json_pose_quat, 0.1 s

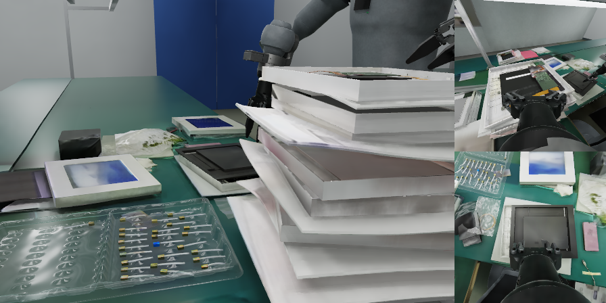R 362 -108 107, 27 5 -96, 20 -98 1, 57. L 296 457 351, 73 -31 -61, -38 -92 1, 102. Camera 768 1009 396, -27 -92 -27, -96 28 0
{"right": {"position": [0.362, -0.108, 0.107], "rotation": [0.011, -0.985, -0.098, -0.140], "gripper": 0.057}, "left": {"position": [0.296, 0.457, 0.351], "rotation": [0.092, 0.880, -0.171, 0.433], "gripper": 0.102}}

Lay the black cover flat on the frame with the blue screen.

{"right": {"position": [0.376, -0.076, 0.096], "rotation": [-0.003, -0.990, -0.100, -0.102], "gripper": 0.046}}
